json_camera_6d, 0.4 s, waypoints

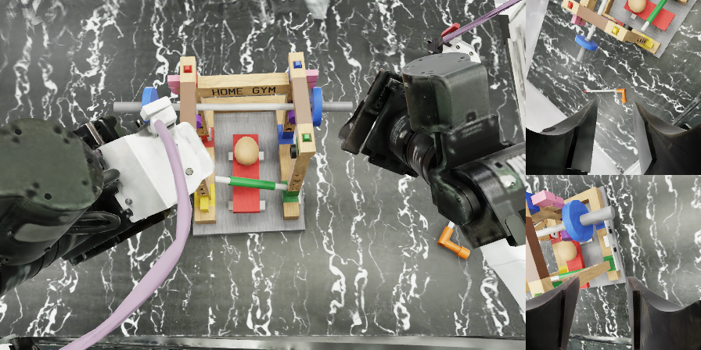R 135 -53 603, -14 -39 91, 91 32 28, 48. L -141 9 437, 32 -32 89, 51 85 12, 33. Camera 803, 2 -34 -94
{"right": {"position": [0.135, -0.053, 0.603], "rotation": [0.397, -0.863, -0.313, 0.907, 0.316, 0.278], "gripper": 0.048}, "left": {"position": [-0.141, 0.009, 0.437], "rotation": [0.799, -0.415, -0.436, 0.508, 0.853, 0.117], "gripper": 0.033}}

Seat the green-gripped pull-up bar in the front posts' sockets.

{"right": {"position": [0.135, -0.053, 0.603], "rotation": [0.397, -0.863, -0.312, 0.907, 0.316, 0.278], "gripper": 0.047}, "left": {"position": [-0.058, 0.016, 0.535], "rotation": [0.996, -0.024, -0.091, 0.055, 0.932, 0.358], "gripper": 0.033}}
